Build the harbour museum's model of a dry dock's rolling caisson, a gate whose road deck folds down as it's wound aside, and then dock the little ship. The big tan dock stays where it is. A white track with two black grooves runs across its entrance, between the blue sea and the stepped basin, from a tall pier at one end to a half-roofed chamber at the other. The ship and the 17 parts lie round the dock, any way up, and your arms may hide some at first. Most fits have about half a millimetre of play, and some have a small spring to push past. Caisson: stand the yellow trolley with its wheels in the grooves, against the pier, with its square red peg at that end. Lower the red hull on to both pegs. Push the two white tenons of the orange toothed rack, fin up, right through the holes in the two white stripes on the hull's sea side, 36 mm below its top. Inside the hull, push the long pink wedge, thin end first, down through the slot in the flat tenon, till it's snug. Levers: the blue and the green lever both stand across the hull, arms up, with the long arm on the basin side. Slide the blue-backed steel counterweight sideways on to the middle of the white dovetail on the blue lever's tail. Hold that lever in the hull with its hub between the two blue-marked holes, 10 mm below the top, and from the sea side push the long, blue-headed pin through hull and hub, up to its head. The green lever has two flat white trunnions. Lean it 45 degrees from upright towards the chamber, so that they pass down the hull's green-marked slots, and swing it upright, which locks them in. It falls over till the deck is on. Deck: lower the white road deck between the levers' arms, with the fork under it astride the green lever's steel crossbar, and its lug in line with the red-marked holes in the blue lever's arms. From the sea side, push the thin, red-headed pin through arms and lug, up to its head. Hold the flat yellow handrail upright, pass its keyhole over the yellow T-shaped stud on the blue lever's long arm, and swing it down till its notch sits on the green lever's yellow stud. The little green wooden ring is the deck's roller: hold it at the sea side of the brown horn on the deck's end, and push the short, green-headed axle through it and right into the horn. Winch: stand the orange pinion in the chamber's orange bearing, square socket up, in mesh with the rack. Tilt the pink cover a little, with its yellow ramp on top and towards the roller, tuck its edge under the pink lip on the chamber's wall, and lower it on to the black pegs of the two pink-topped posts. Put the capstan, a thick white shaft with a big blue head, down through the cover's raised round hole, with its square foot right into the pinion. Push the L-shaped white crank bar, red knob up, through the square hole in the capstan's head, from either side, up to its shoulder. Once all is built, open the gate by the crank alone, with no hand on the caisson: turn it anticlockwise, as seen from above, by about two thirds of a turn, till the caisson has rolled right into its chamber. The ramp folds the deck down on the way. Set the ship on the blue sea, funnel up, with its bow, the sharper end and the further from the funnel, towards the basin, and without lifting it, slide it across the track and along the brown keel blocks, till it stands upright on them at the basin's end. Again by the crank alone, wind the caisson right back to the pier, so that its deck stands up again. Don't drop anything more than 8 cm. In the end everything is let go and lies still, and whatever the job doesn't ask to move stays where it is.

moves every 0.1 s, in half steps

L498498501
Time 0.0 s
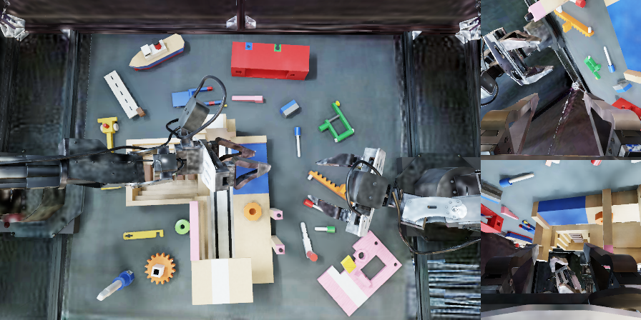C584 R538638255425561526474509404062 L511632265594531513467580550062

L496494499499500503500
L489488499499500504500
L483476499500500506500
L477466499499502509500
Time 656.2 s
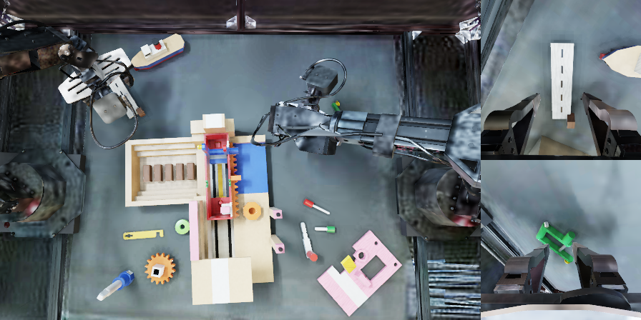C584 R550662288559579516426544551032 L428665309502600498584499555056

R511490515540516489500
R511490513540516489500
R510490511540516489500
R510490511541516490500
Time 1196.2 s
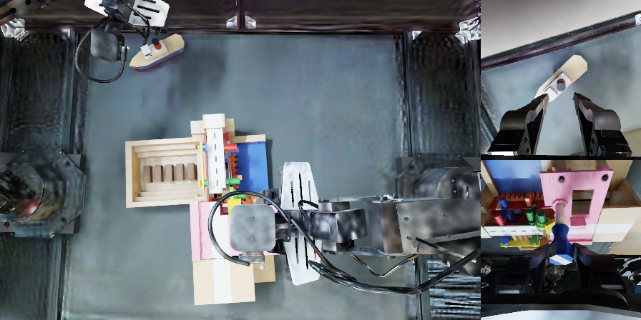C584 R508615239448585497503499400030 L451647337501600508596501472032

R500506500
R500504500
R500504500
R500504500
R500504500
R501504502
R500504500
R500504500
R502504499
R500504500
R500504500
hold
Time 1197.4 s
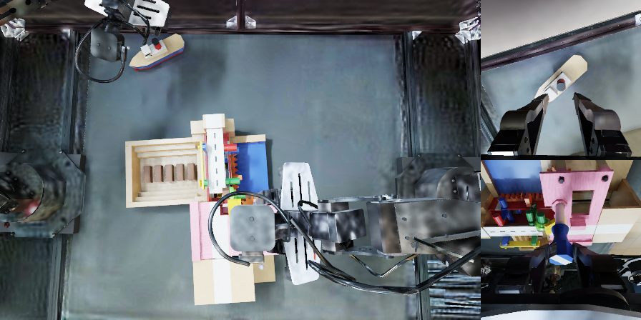C584 R508615239448585497503499400030 L451647337501600508596501472032

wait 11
R500506500
R500514500
R500512500
R500514500
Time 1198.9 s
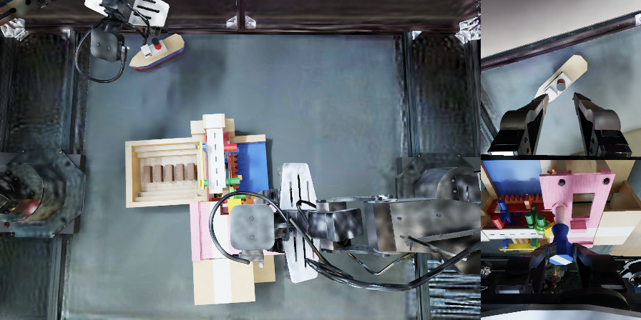C584 R508617239448585498503499400030 L451647337501600508596501472032

R500514500
R500514500
R498512501
R500516500
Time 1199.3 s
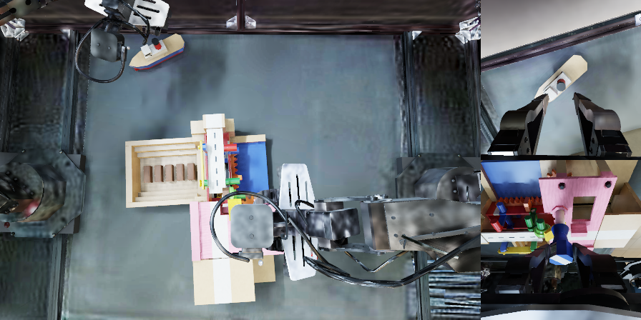C584 R508620239448585498503499400030 L451647337501600508596501472032

R499514498
R499508498
hold
hold
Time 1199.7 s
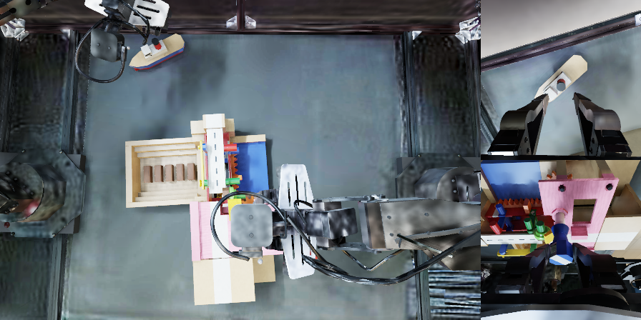C584 R508621239448585498503499400030 L451647337501600508596501472032

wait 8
R500502500
hold
R500502500
R497504499
R498506501
R501504502
R501504502
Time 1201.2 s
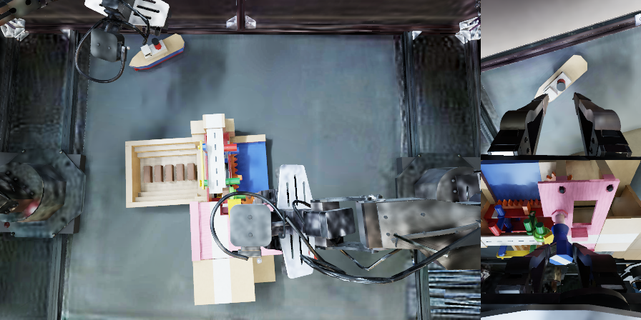C584 R507622239448585498503499400030 L451647337501600508596501472032

R501504502
hold
R500504500
hold
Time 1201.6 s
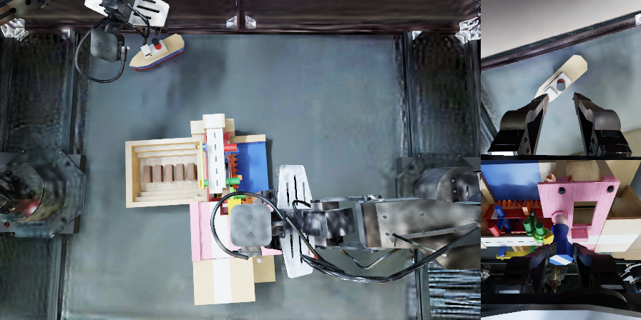C584 R507623239448585498503499400030 L451647337501600508596501472032

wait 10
R499502498
hold
R500504500
R498504501
R499506503
R501506502
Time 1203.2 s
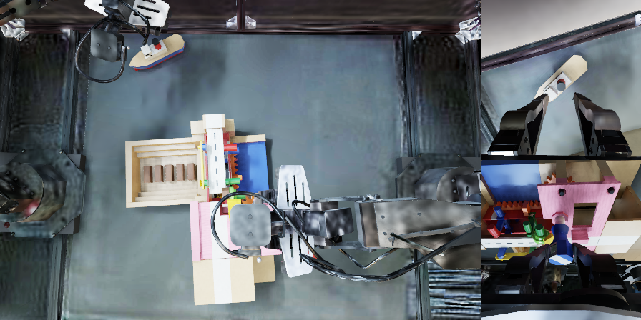C584 R507624239448585498503499400030 L451647337501600508596501472032

R503506501
R500506500
hold
hold
